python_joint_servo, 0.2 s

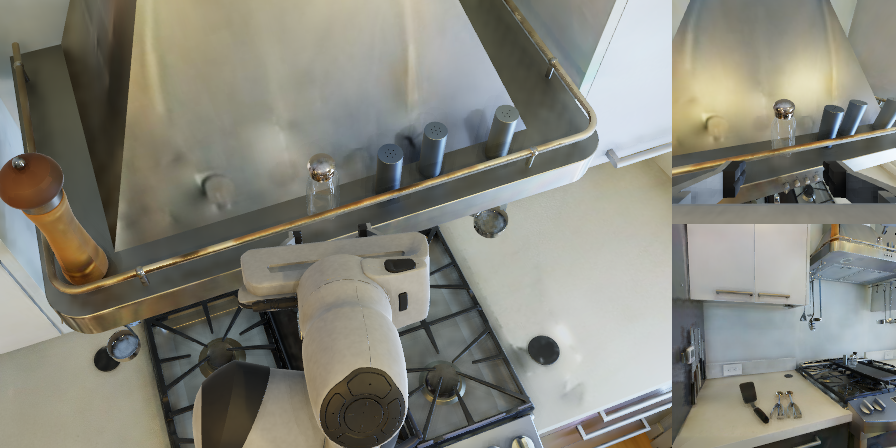R joints -37 -35 8 -96 20 120 29, 389 -127 885, 85 -19 -49, -22 -98 0, 66. Camera -1 -2 1566, 50 -17 -85, -33 -94 -1
arm.servo_j([-0.641, -0.615, 0.132, -1.677, 0.357, 2.095, 0.511])
arm.gripper.move(0.066)

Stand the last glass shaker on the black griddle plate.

arm.servo_j([-0.648, -0.604, 0.137, -1.665, 0.350, 2.089, 0.524])
arm.gripper.move(0.068)
